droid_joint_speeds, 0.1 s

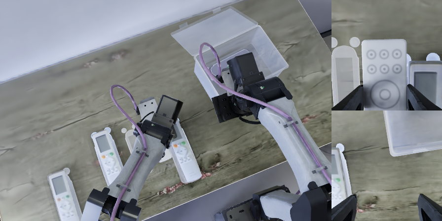R joints -3 80 65 -60 -3 1, 289 -238 170, 25 3 -97, -6 -100 -5, 64. L joints -43 111 76 -39 -13 -41, 326 -26 77, 34 -2 -94, -1 -100 2, 42. Camera 72 38 1047, 29 -12 -95, -37 -93 0

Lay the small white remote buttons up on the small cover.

[-0.01, 0.01, 0.00, -0.01, -0.02, -0.01, 0.27, 0.00, -0.01, 0.00, -0.01, 0.02, 0.00, 0.59]
